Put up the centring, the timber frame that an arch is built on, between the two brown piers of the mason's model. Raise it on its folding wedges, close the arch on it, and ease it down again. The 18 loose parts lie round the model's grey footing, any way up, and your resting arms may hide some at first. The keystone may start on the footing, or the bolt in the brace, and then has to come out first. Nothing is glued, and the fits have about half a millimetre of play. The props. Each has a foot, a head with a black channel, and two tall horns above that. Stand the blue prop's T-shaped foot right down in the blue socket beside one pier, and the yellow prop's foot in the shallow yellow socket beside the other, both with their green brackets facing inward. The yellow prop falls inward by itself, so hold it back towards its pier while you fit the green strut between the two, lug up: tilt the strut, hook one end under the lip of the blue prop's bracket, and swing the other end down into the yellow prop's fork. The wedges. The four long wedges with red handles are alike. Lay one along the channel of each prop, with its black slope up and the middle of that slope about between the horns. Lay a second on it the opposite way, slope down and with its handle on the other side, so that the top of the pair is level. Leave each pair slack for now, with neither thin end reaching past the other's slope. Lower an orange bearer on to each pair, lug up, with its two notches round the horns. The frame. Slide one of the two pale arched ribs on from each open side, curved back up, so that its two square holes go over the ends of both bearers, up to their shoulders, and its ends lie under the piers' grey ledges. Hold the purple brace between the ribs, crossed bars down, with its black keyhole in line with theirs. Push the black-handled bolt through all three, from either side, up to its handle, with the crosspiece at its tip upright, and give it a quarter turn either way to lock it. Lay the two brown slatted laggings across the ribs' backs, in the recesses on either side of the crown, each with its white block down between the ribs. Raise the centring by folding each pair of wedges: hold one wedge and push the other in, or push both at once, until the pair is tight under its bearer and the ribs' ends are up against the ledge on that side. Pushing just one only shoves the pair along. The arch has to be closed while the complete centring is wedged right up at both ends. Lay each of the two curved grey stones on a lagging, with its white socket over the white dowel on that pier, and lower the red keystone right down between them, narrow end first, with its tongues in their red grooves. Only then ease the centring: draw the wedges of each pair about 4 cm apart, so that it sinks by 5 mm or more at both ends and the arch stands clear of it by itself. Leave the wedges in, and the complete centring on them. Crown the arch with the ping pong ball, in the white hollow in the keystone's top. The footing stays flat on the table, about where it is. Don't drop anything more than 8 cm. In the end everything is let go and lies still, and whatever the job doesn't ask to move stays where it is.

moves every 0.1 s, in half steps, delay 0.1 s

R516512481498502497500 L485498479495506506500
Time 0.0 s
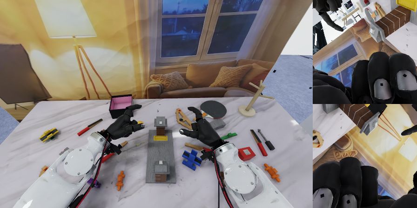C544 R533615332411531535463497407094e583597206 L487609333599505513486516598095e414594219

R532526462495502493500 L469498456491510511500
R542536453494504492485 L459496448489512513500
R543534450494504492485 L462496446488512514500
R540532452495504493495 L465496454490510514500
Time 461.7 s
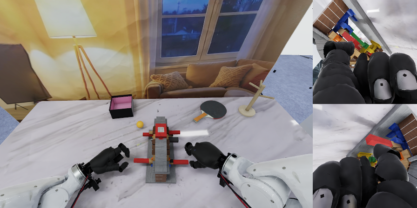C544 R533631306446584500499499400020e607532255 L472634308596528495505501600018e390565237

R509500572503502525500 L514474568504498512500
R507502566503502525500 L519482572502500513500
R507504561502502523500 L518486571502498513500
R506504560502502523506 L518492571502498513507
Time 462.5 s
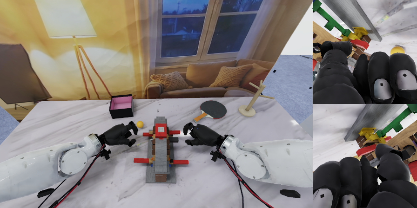C544 R535630329421561502498500400025e600545260 L478631332589545497503500600024e397564249

R500500532502500513500 L508510529499500506500
R503502535502500513500e484534502 L509508530502500506500
R504504529500502510500 L506506525
R503502522500502507500 L504506517500498503500
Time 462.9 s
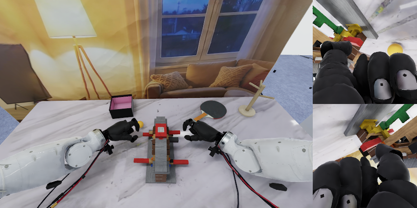C544 R535630335415553502498500400025e597549261 L479633337588548497503499600024e400565251

R498504514 L508506511
R495506511501502502500 L511506509
R491506509501502504500 L513508508501500502500
R490506510 L512510506
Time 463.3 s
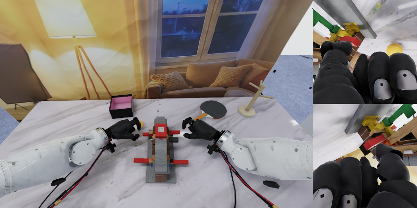C544 R533631337414551503497500400025e595552261 L481634339587549498503500600024e402566253

R493506510500500503500 L512510504
R497502507 L507508503
R501502504 L503506500
hold
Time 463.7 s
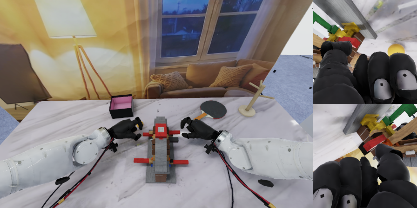C544 R532632338413550502498500400025e594554262 L482635340587549498503499600024e404567254

hold
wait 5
R490506503500498500500 L510506497
R482510506500496500500 L519512499500500503500
R481510504500494500500 L520512498
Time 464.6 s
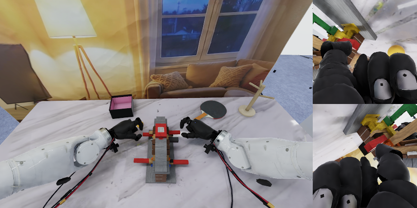C544 R531633339413550502498500400025e592555262 L483636340587550498502499600024e405567254

R487508502 L516508498
R488508501 L512508499
R488508501 L512508499
R491506501 L507506500
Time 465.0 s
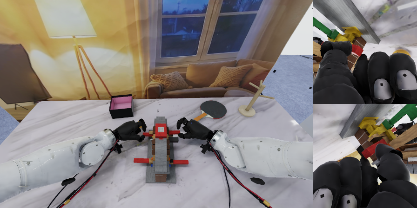C544 R528634339413550500501500400025e590557263 L487638340586550498503500600024e407569255

R493506500 L509506499
R491506501 L510506500
R493504500 L509504499
R497502502502500499489 L503502500500500500488
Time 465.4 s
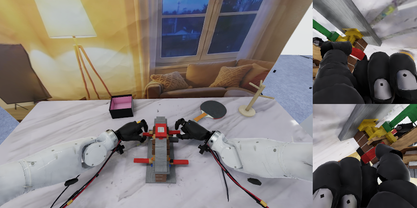C544 R526635339413550499501500400025e588558264 L489639339586550498503500600024e408569255

R501500502502500499489 L500500500500500500488
hold
hold
hold
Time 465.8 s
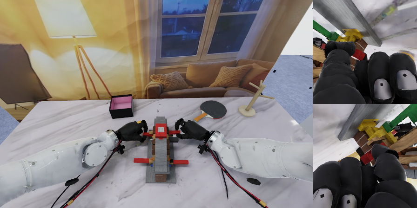C544 R526635339413550500501501400017e588558264 L489639339586550498503500600016e408570255

hold
R500500500500500500494 L500500500500500500494
R500500500500500500494 L500500500500500500494
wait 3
R500500500500500500493 L500500500500500500491
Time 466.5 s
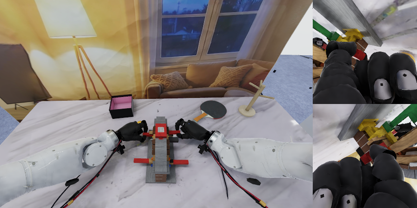C544 R526635339413550500501501400012e588558264 L489639339586550498503500600012e408570255

R500500500500500500493 L500500500500500500491
R500500500500500500493 L500500500500500500491
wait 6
R504502499 L496500501
R506502498 L491500501
R509504499 L488500501
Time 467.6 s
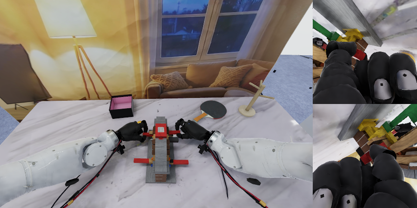C544 R526635339413550500501501400012e588558264 L489639339586550498503500600012e408569255

R512504499 L484500502
R514504502 L482500503
R516506501 L482500503
R513504501 L485500503
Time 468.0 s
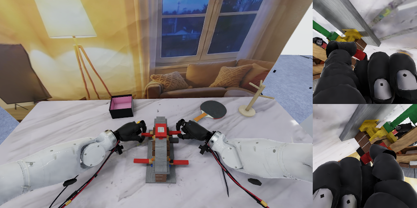C544 R527636339413550500501501400012e588559263 L487639339586550497503500600012e408569255

R512504499 L485500503
R512504499 L485500503
R510504500 L484500502
R510504500 L485500503
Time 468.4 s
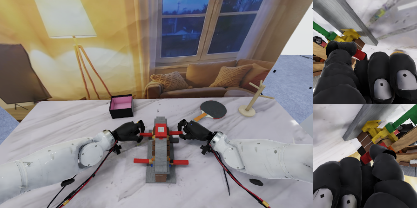C544 R529636339413550500501501400012e588559263 L485639339587550497503500600012e407569254

R510504500 L485500503
R507504500 L490500503
R506502501 L492500503
R504502499 L496500501
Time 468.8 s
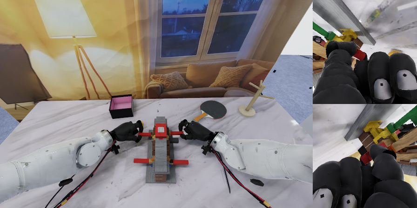C544 R530637339413550500501501400012e588560263 L483639339587550497503500600012e406569254

L496500501
L497500502
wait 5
R500500500500500500514 L498500501500500500514
R500500500500500500505
hold
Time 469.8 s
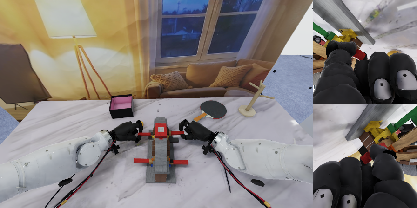C544 R531637339413550500501501400013e589560263 L483639340586550498503500600015e406569254

L500500500500500500492
L500500500500500500491
hold
hold
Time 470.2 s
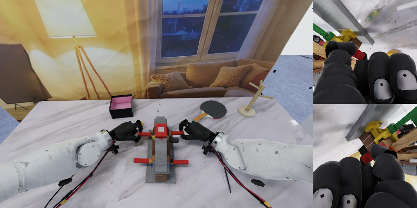C544 R531637339413550500500501400014e589560263 L482639340586550498503500600013e406569254

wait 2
R500500500500500500510 L502500499500500500510
R500500500500500500510 L502500499500500500510
R500500500500500500505
hold
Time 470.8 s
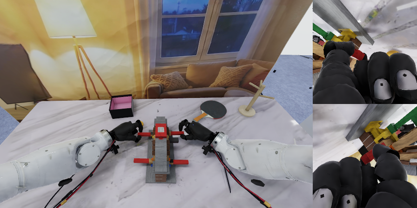C544 R531637339413550500500501400019e589559263 L482639340586550498503500600018e406569254

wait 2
R507496500 L492498499
R514490500 L483494497
R520486498 L473492497
R520484498 L474490499
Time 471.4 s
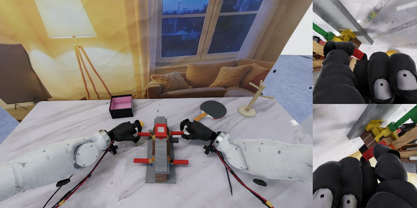C544 R533636339413550500500501400020e590559262 L481639339586550498503500600018e405568253

R513490498 L483492500
R512492499 L487492499
R510492497 L486494498
R513490498 L483494500
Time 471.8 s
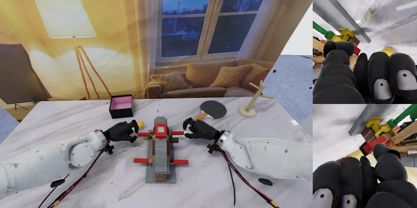C544 R536634339413550500500501400020e593557262 L477637338586550498503500600018e402567252

R510490497 L484494499
R510492497e516498488 L484492499
R510492497e516500488 L484492499
R507494500 L491494501
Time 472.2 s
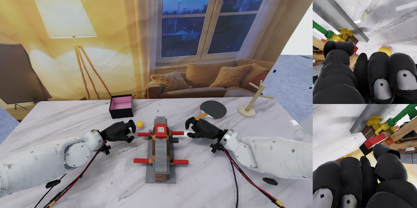C544 R538632339414550500501501400020e595556261 L474637338586550498503500600018e401566251

L497498502
hold
hold
hold
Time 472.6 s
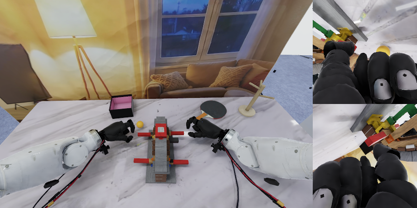C544 R539632338413550500501501400020e597554259 L473636338586550498503500600018e400565252

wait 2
R511482485510494493500 L504492509505508514500
R521466471518488484500 L506486518511514526500
R531452471523488484500 L507478524515516528500
R528448468524488483500 L509482520515516531500
R530448466524488483500 L511486522515516531506
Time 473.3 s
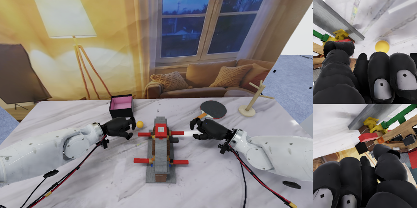C544 R544625331421561500512516402020e604547256 L474634342573568494514493599018e401561255

R528446468524486483500 L511484522514518530506
R528448468526486481500 L509488523514516530508
R528448468526488481500 L506490525515516531507
R527450469523488484500 L506494523513516532508
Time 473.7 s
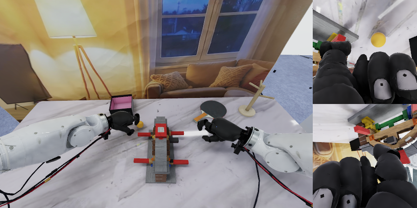C544 R549617324429571504524529407020e611539250 L475633346557582494527488595027e403557259

R524450471521488485500 L507494524515516531506
R521458478518490487500 L507494524515516531508
R519466482516492488500e524486458 L506496523513516532507
R510480490508496494500e515496472 L508496521515516531508
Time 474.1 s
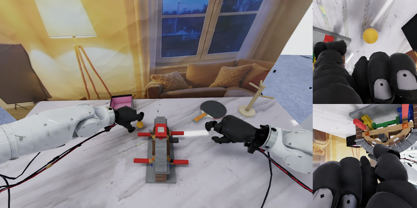C544 R553609318437578508536538415020e617533242 L476632350535594497542487590037e407553264

R503488500 L509498523514518530506
R497496502 L508500521512518531508
L506502523515516531506
L508504521515516531507
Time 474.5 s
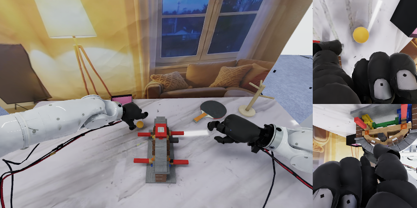C544 R554607317438578509537540416020e619532239 L478632354513599504556490582046e413549268

L508506521513516532505
L508508521514516530500
L507510520511514526500
L504508512507510520500e529488514
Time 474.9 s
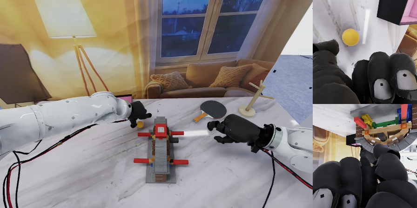C544 R554607317438578509537540416020e619532239 L479634359489598514568496574051e420547272

L502508506505506511500e520492508
L497510507505504507500
L496516505502502506500
L499516506502502506500
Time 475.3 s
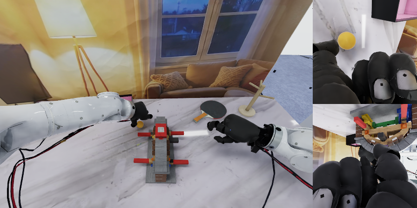C544 R554607317438578509537540416020e619532239 L479636361484597518570498571051e424546274

L500516503502502506500
L498510501
L499506498
L499504498
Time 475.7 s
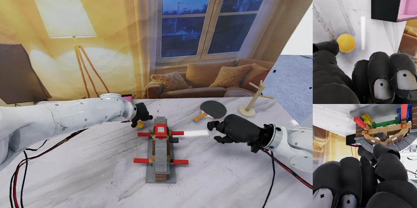C544 R554607317438578509537540416020e619532239 L479637362482596519571500571051e426547274

L499504498
hold
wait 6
L498518504
L497534507499502498500
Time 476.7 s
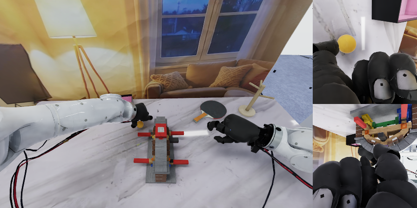C544 R554607317438578509537540416020e619532239 L479638362482596519571499571051e427548274

L497532502
L494526502
L495524503
L497522502
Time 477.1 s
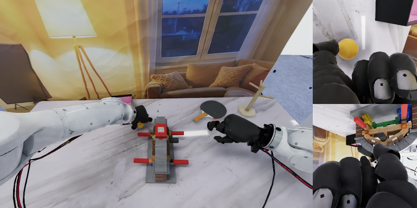C544 R554607317438578509537540416020e619532239 L478644363483597519571499570051e430552274

L497518502
L497516502
L496516501
L497510500
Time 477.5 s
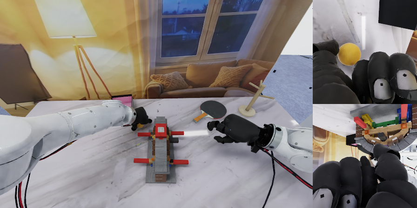C544 R554607317438578509537540416020e619532239 L478647364482597519571499570051e433555274

L498510501
L498512501
L499512498
L499506498500500500488
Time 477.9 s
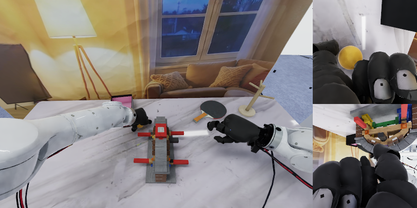C544 R554607317438578509537540416020e619532239 L477649364482597519571499570051e435556273

L500502500500500500488
hold
hold
hold
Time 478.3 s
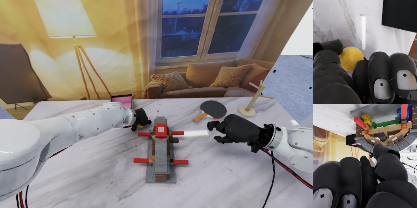C544 R554607317438578509537540416020e619532239 L477650364482597519571499570042e435557273

hold
L499500498500500500492
L500500500500500500492
hold
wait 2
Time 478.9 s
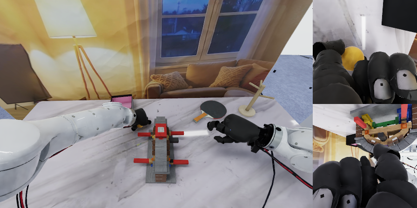C544 R554607317438578509537540416020e619532239 L477650364482597519571499570037e435557273

L500500500500500500466
L500500500500500500466
L500500500500500500466
hold
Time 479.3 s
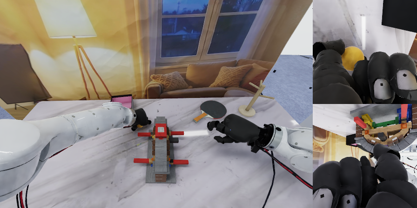C544 R554607317438578509537540416020e619532239 L477650364482597519571499570037e435556273

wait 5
L502472496500502500490
L503446493
L512416486502510499490
L523404474502518499490
L529398465502522499490
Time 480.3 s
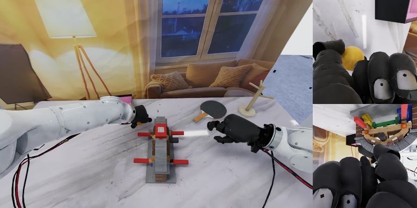C544 R554607317438578509537540416020e619532239 L479639361483597519575500566037e427548274

L528400460500524500490
L534402454500528500490
L535404453502528499490
L539410448502530499490
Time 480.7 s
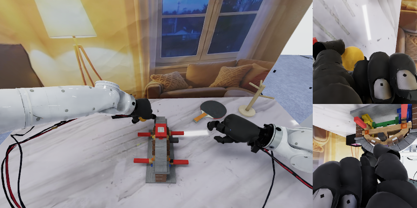C544 R554607317438578509537540416020e619532239 L487618350487597522587500549037e417533273

L542414446502532499490
L547418442502534499490
L548422439502536499490e491446491
L543442443502534499490e497456492
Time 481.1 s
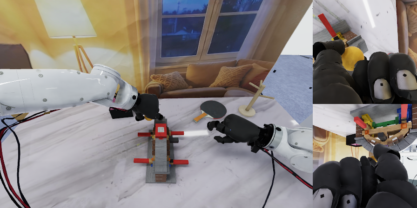C544 R554607317438578509537540416020e619532239 L497602337494597524597499526037e413524271

L534462451503528500490
L527476459503522500490
L525486465502520499490
L522496472500516500490
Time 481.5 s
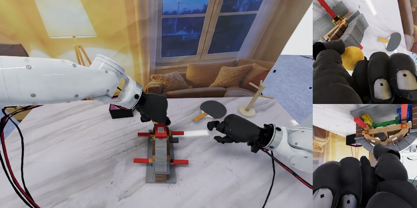C544 R554607317438578509537540416020e619532239 L502597329498596526600499510037e413519270

L520500476500512500490
L517500478500510500490
L510500486500508500490
L505504494
